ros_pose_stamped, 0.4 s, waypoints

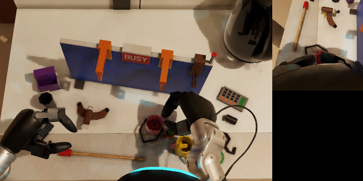R 287 -34 94, -11 71 -70, 99 14 -1, 6, tips -29 79 123, -24 93 120, -56 44 54. L 198 168 185, 0 -88 -47, 90 -21 39, 23, tips 7 70 130, 3 99 133, 43 41 59. Camera 16 30 871, 40 2 -92, 10 -100 2
right_pose: {position: {x: 0.2874, y: -0.0341, z: 0.0938}, orientation: {x: -0.604, y: -0.696, z: -0.252, w: 0.296}}
right_gripper: {position: 0.0060}
right_thumb: {thumb_x: -0.0286, thumb_y: 0.0788, thumb_z: 0.1231}
right_index: {index_x: -0.0242, index_y: 0.0926, index_z: 0.1197}
right_middle: {middle_x: -0.0561, middle_y: 0.0443, middle_z: 0.0539}
left_pose: {position: {x: 0.1978, y: 0.1676, z: 0.1849}, orientation: {x: 0.728, y: 0.451, z: -0.274, w: 0.438}}
left_gripper: {position: 0.0232}
left_thumb: {thumb_x: 0.0067, thumb_y: 0.0703, thumb_z: 0.1302}
left_index: {index_x: 0.0028, index_y: 0.0991, index_z: 0.1331}
left_middle: {middle_x: 0.0430, middle_y: 0.0409, middle_z: 0.0587}

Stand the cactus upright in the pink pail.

right_pose: {position: {x: 0.2684, y: -0.0952, z: 0.0808}, orientation: {x: -0.423, y: -0.844, z: -0.163, w: 0.286}}
right_gripper: {position: 0.0238}
right_thumb: {thumb_x: -0.0292, thumb_y: 0.0741, thumb_z: 0.1246}
right_index: {index_x: -0.0250, index_y: 0.0947, index_z: 0.1204}
left_pose: {position: {x: 0.1977, y: 0.1673, z: 0.1851}, orientation: {x: 0.728, y: 0.451, z: -0.274, w: 0.438}}
left_gripper: {position: 0.0301}
left_thumb: {thumb_x: 0.0066, thumb_y: 0.0708, thumb_z: 0.1300}
left_index: {index_x: 0.0027, index_y: 0.0986, index_z: 0.1329}
left_middle: {middle_x: 0.0430, middle_y: 0.0410, middle_z: 0.0587}
